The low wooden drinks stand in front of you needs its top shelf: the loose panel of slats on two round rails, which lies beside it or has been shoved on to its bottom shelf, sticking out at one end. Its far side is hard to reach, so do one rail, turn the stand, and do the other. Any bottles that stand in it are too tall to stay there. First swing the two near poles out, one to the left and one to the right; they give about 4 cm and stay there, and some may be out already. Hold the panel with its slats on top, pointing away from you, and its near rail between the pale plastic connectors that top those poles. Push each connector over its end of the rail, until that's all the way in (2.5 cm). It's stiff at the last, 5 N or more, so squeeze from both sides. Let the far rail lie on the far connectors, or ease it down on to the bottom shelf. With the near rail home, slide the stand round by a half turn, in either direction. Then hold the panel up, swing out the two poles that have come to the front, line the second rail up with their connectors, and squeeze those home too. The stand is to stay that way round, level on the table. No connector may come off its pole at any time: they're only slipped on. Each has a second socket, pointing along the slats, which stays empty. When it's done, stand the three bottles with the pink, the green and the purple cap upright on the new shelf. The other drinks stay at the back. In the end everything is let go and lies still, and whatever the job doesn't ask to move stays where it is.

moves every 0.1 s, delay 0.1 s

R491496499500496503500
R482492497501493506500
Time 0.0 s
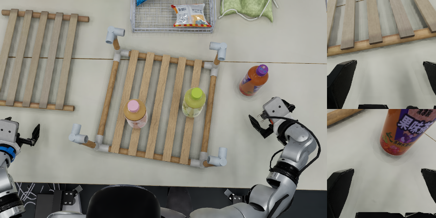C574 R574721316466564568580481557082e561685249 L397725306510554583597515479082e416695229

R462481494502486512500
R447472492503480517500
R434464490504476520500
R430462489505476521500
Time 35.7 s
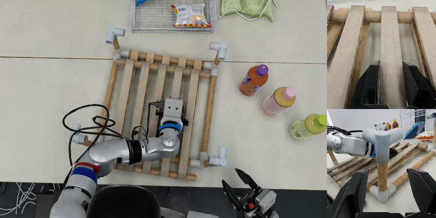C574 R545708266437496578576520562047e549685201 L510727325513544589599500486024e462692274

hold
hold
hold
hold
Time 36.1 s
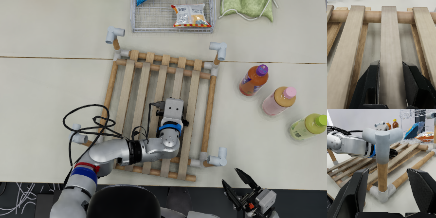C574 R545708266437496578576520562047e549685201 L511727324513545588599501485024e462692274

R495499505 L499500501500499500523
R491499510 L499500501500499500523
R480498519 L499497500500500500517
R473500526500498498500 L499494500
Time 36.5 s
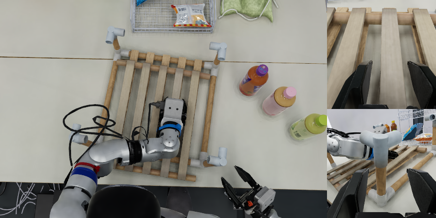C574 R543707269439495579577520561047e549686202 L510727324513545589599501485046e462691274

R473499524 L501483498
R478500519 L499474497
R487501510499498500468 L504471496500502507500
R493501505500498501468 L506474496499504514500
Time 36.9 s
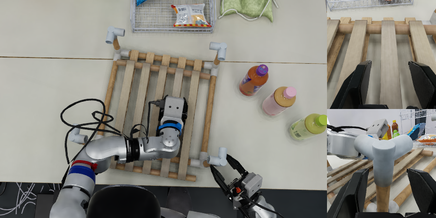C574 R537707276438496579577519561040e550687203 L511720324513543589599502485046e462688276

R498502501500499503481 L511483499499509526500
R502503501500500504494 L513491501497513535500
R502503501500500504494 L511499501496515543500
R502503501499500503494 L506505501494516546500
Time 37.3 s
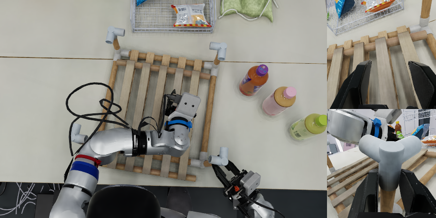C574 R536707276436493577574520563022e550688204 L517711324511545588588538470046e468677279

R500502501499500502504 L498508497490519544500
R500502501 L491509495487520542500
R499502501 L479512486482522535490e495485505
R499502501 L472513479479523529490e481489510
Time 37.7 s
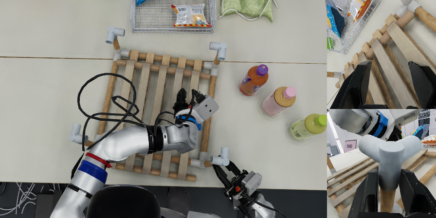C574 R536707276436492577574521564022e550689205 L518712322509557581554566448044e474669279

R499502501 L467511472478525518494
R499502501 L467510465478526510500
L463510460477525501500
L462512453476525497500
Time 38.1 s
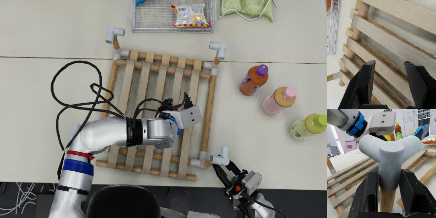C574 R536707276437492577574522563022e550689205 L505717314515578561522557421037e461665283

L459512448476525494500
L459512443477525492500
L456512440477522494500
L456510438477520496500
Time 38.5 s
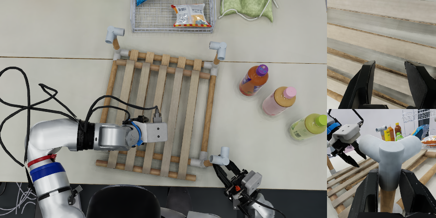C574 R536707276437492577574522563022e550689205 L485721295533590526500528404037e435661280

L461508439478515502500
L463508443479511508500
L475506455483506509500
L480504471488502509500
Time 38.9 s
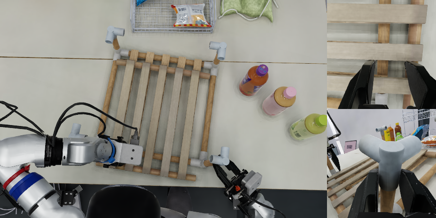C574 R536707276437492577574522563022e550689205 L473723277531595500484505401037e423659272

L489503484493499506500
L493502491495499503500
L497501496497498501500
L498501497
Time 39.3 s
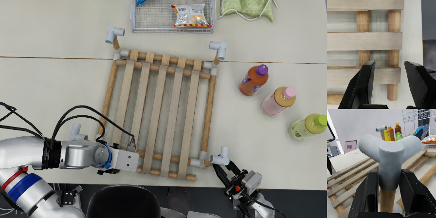C574 R536707276437492577574522563022e550689205 L470723274526596496483500401037e422658272

L499501498
L499501498
L498501499
hold
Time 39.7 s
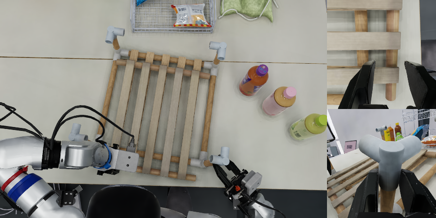C574 R536707277437492577574522563022e550689205 L470723274526596495483500401037e422658272

hold
hold
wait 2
L501504499
L501508499
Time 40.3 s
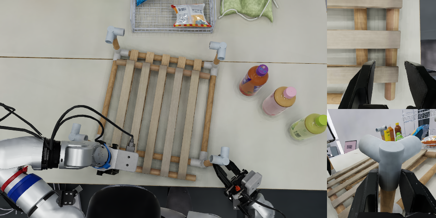C574 R536707277437492577574522563022e550689205 L470724273526596495484499401037e422658272

R499501500500500500500 L502516498
L502522499
R499501500501500500500 L502522500
L501518502
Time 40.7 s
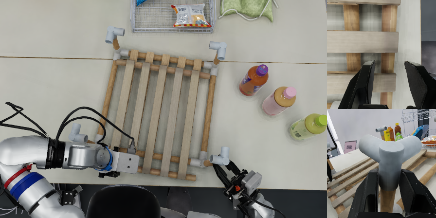C574 R536707277437492577574522563022e549689205 L470730272526596493485497401037e423662273

L501511502
L500507502
L498499501499500502472
L499492502497500502472
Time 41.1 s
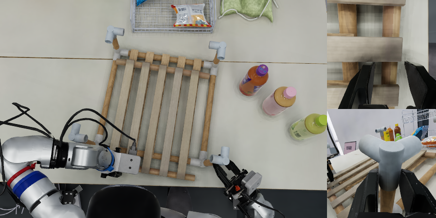C574 R536707277437491577575522563022e549689205 L471733273527596494485498401030e423664273

L500479502492500502485
L503468508490500501491
L504459513487499501491
R500500500 L500500500500500500491
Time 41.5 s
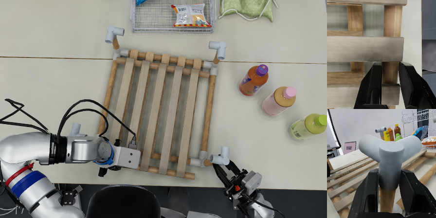C574 R536707277437491577575521563022e549690205 L471726274524596485484488402018e424660274

L500500500500500500490
L500501496
L501491501
L502497502
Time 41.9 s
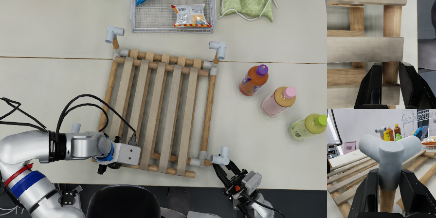C574 R536707277437491577575521563022e549690205 L470725274523596483485486402018e425658274

L502498503
L502493504499500500490
L502488504498500500490
L504477508494500500490
L506469511491500501490
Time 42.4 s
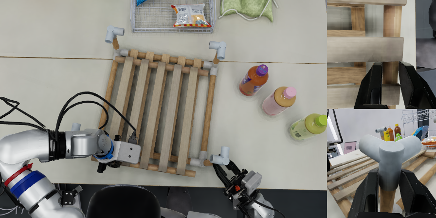C574 R536707277437491577574521563022e549690205 L470721275522595479485482403018e426656274

L508463516489499501490
L509461517488499501490
L508461519487498500490
L508461519487499501490
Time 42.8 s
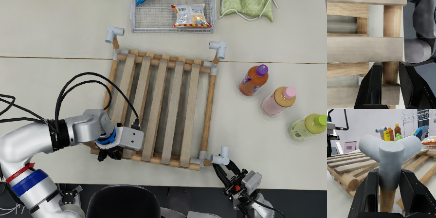C574 R536707277437491577574521563022e549689205 L473709279520591463486466407018e430650276

L506467516490499501490
L504472512492499501490
L501482508495499500490
L501489506
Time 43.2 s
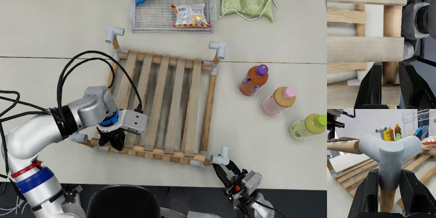C574 R536707277437491577574521563022e549689205 L475700283519586453487455412018e435647277

L501495504
L501497503
L501497503
L501497503
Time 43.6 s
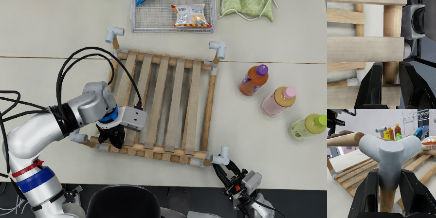C574 R536707277437491577574521563022e549689205 L475699283520585452488453412018e435646277

L501497503
L501498503
L501499502
hold
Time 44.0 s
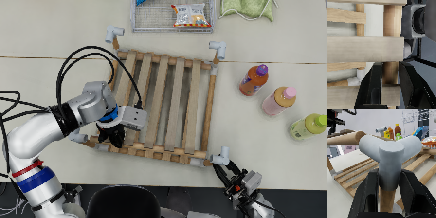C574 R536707277437491577574521563022e549689205 L474698284520586452488454412018e436646277

hold
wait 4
L500500499
L499501499
L499502498501501500490
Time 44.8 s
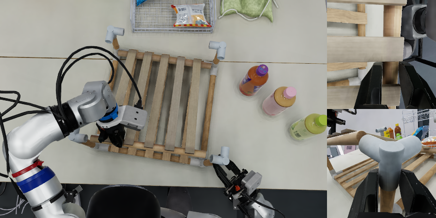C574 R536707277437491577574521563022e549689205 L475698284520586453488454412018e436646277

L499502498
L498502498
L499501499
hold
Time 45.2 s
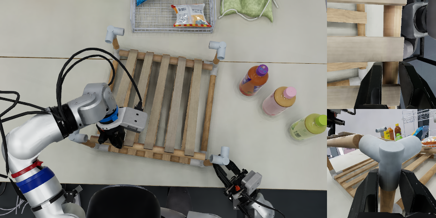C574 R536707277437491577574521563022e549689205 L474699283519587454487456411018e435646277

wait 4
R499500500500500499500 L499501499
R498499500500500498500
R495498501499500495500
R493497501499500492500 L499500498
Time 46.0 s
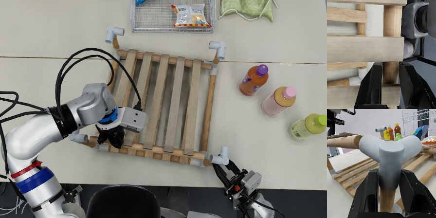C574 R536707277437492577575520563021e549689205 L474699283519587454487456411018e435646277

R492497501499500491500 L499500498
R492497501500500492500
R494498501500500494500
R495499501499499495500
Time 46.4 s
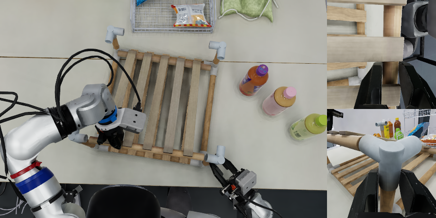C574 R534706277437499578577514563021e550687203 L474699283519587454487456411018e434646277

R495499501499499495500
R495499501499500495500 Le502494498
R494499501499500494500 Le502493498
R493499501499500493500
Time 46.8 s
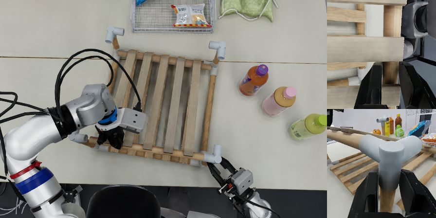C574 R532706277437504577577510563021e550685202 L474699283519587455487456411018e435645276

R492499501499500492500
R492499501499500491500
R491499501499500490490
R489499501499499490490 L502500500
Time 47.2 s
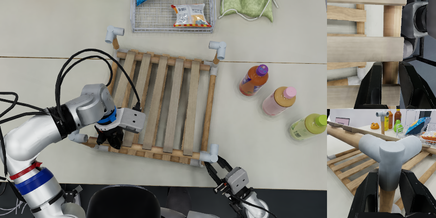C574 R530705278439513578579503561021e551682201 L473699283519587454488455411018e435645276

R488500501499498491490 L502500500
R489500501499498491490 L503499500
R491501500499499494490 L502499499
R493501500499499496490
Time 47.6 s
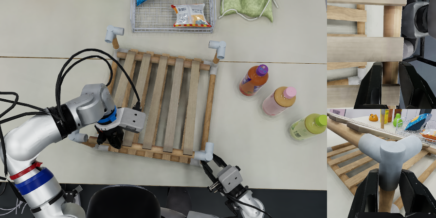C574 R528705279441519578579496561021e552681201 L474699283519587455488456411018e435644276

R494501499500498498490
R494500498500497499490 L501499498
R495500498500497499490 L501499498
R495501498499497499490 L502499498
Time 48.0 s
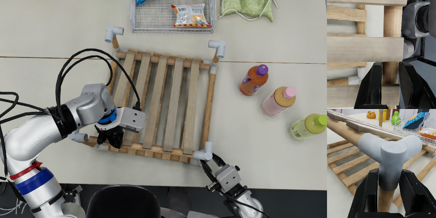C574 R528705279443521579580494559022e552680200 L474699284519587455488456411018e435644276

R495501498499497500490 L502499498
R494500498499497500490 L501499498
R494500498500497500490 L501499498
R494500498500497500490 L502499498
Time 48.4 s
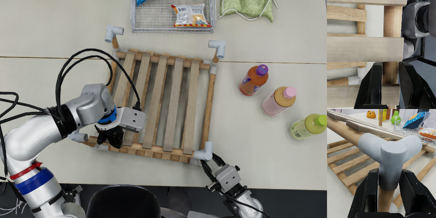C574 R528705279443521579580494559022e552680200 L474699284519587455488457411018e435644276

R494500498500497500490 L502499498
R495501498500497500490 L501499498
R495500498500497500490 L501499498
R495501497500497500490 L501499498
R495501497500497500490 L501499498
R495500498500497500490 L501499498
R496501498 L501499498
R497501498500498500490 L501499498499501499519
R498501498501499500490 L501499498499501499519
R499500499 L500495501499501499514
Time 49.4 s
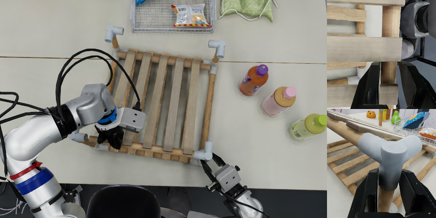C574 R528705279443521579580494559022e552680200 L474699283519587454488456411028e435644276

R499500499500500500490 L499491505
L495484517502497495500
L491479527504494491500
R500501499500500501490 L485481542508486480500
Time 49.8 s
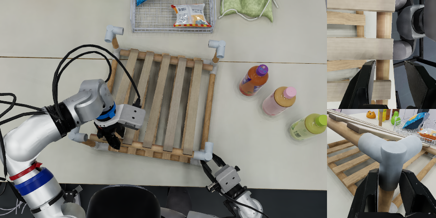C574 R528705279443521579580493559022e551680200 L474694286526585454485457411036e433645275

R500501499500499502490 L481484552511480472500
R503501499501500504490 L473486554512476465510e470519486
R505501499501500506490 L469485551514476463510e474521487
R506501499500501507490 L458486540514474462506
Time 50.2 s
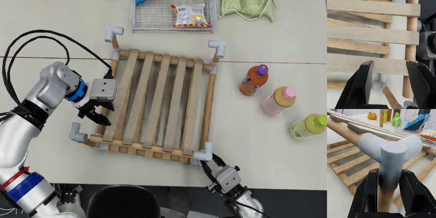C574 R528705279441518579579494561022e551681200 L466688304566571476495473404045e424650271

R506502498500501507490 L450488529513473463500
R506502498499501506490 L443488508513472466500
R505502499499501506490 L441490492513473469500
R503501499499501504490 L447499473511474476500
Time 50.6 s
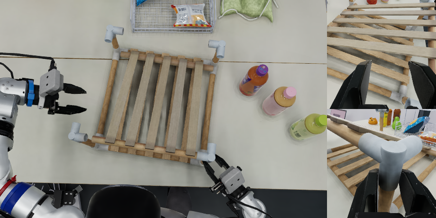C574 R529705279440515579579497561022e551682201 L449687309590543507516481403046e415657262

R502501499499501503490 L458506463509476480500
L471510463506479486500
L481514467504482489500
L489514476502486493500
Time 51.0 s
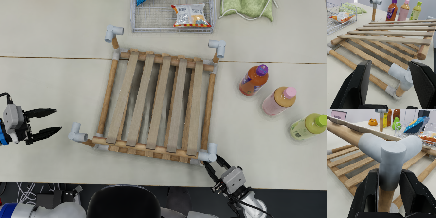C574 R530705279440514579579499561022e551682201 L435690298591520535538484409046e408658246

L492515480500488495500
L497515485498489498500
L497508490499493497500
L497507491500494496500
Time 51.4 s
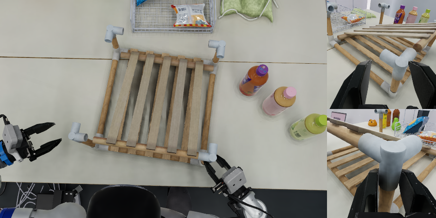C574 R530705278440513579580500560021e551683201 L434694292587513548550484415046e407659242

L497516486499489494500e497512484
L500522482500484492500e496519481
L510513494508481491500
L520509502512480492500
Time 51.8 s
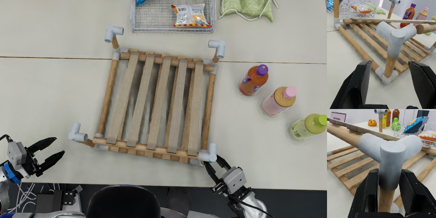C574 R530705278440513579580500560021e550683201 L433703286576508565564475428046e406664238

L526515504505487494500
L527518504498492497500
L525514508496499500500
L523512507494502501500
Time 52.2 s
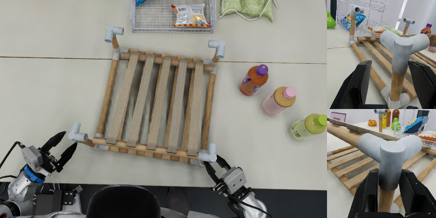C574 R530705278440513579580500560021e550683201 L440705291565497576573477436046e406672235

L516512504493503501500
L512511499493503501500
L508510495494502501500
L506509493495502501500
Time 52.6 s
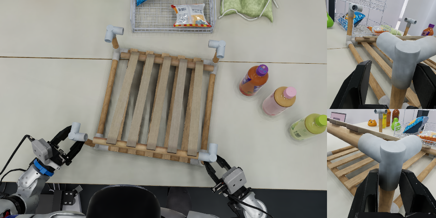C574 R530705278441513579580500560021e550682201 L444706295565498576573476436046e407674237

L506508492496502503469
L508507491496503505469
L508506492497502508481
L507505492497502509493
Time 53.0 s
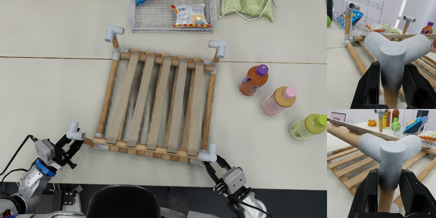C574 R530705278441513579580500560021e550682201 L446706294566500575573478435022e407674237

L506505492497502507494
L503506493496501504494
L502507493496501502504
L501507494496501502500
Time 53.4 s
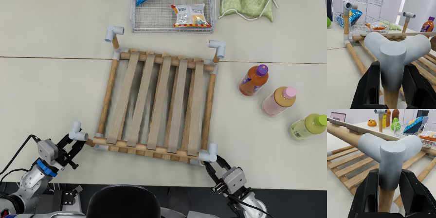C574 R530705278441513579580500560021e550682201 L447706294566502575574482435022e406672237

L501507493496501502500
L501507493496501502500
L501507494496501501500
L501506495497502501500
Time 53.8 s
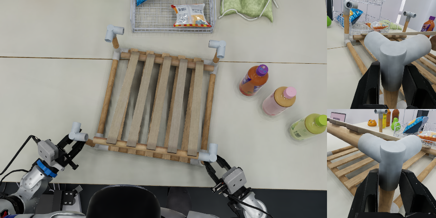C574 R530705278441513579580500560021e550682201 L447706294566503575574482436022e406672237

L501506496497501501500
L501506497
L501505497
L501504498
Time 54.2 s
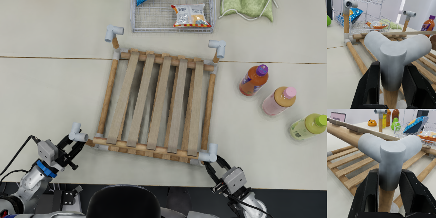C574 R530705278441513579580500560021e550682201 L447706294566504575574482435022e406672237

L501503498
L501503499
L501502499
L501502499
L500502499
L501502499
L501502499
L501502499
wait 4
L502501499500501501500
L503501499500501502500
L506500498501500505500
L508500498502500508500
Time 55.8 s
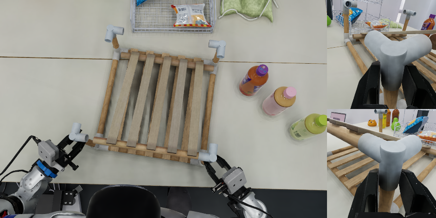C574 R530705278441513579580500560021e550682201 L448706293566505575575485435022e406671237

L510499497502500509500
L510500497502500510500
L509500497501500509500
L508501498501500508500
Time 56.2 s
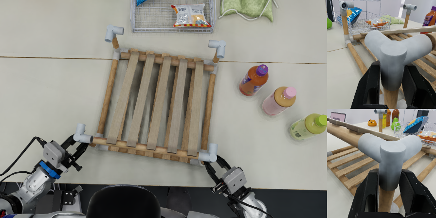C574 R530705278441513579580500560021e550682201 L450705293565509576576493436022e406669237

L507501498501500507500
L507501498501500507500
R499500501500500498490 L507502499499500508500
R497501501500500497490 L507502500498500508500
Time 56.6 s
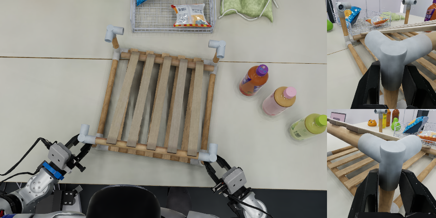C574 R530705278441513579580500560021e550682201 L453705292563513576577501436022e406666238

R493501501499500493490 L508503500498501509500
R490501501499499490490 L510504499498501509500
R487501501498498488490 L512505498499502510490
R487501502498499487490 L512505498500502511490
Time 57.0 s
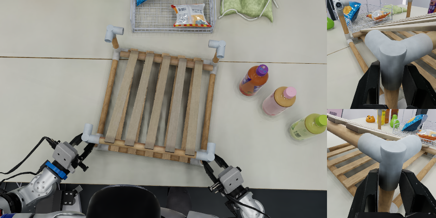C574 R529705279443518580581496558022e551681200 L454705293560520577578507438022e406664238

R487502501498498488490 L513506497500503511490
R484501499499496490490 L514506495500505510490
R484500497499494494490 L514505493499506506490
R484499496499492497490 L514504492499507503490
